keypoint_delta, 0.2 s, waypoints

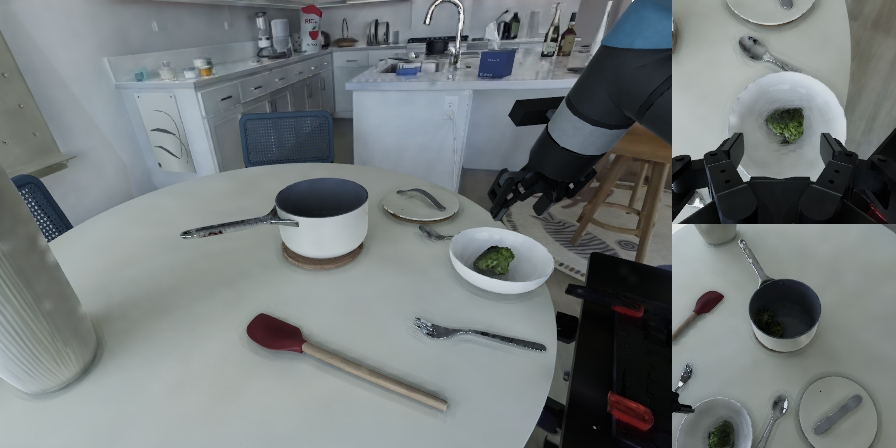R 288 266 479, -6 91 42, 99 0 16, 68. Camera 425, -2 50 86, 100 4 0

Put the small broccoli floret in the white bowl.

done
